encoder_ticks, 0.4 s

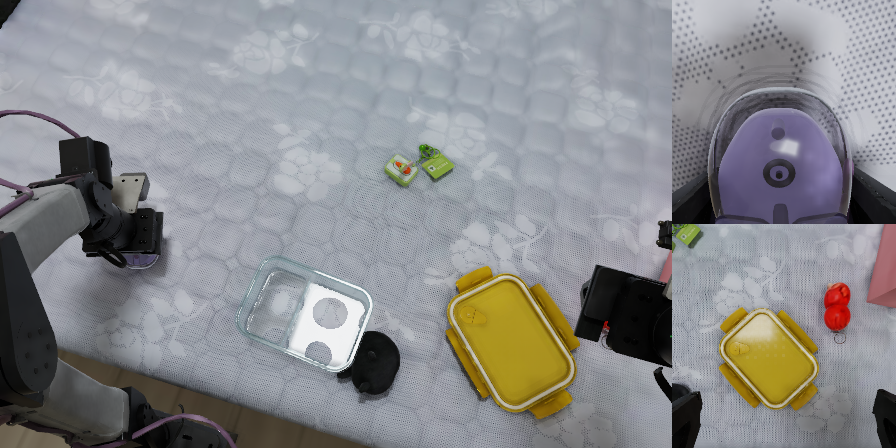R joints -14 75 91 -78 -7 -12, 279 -278 305, 48 0 -87, 0 -100 0, 90. L joints 28 99 51 -33 1 10, 274 370 16, 15 5 -99, 31 -95 0, 61. Camera 81 -24 806, 37 11 -92, 28 -96 0
1894,2898,3088,1157,1972,1909,90,2366,3176,2631,1668,2063,2157,61

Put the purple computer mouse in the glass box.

1894,2898,3088,1157,1972,1909,90,2362,3077,2796,1404,2072,2192,57
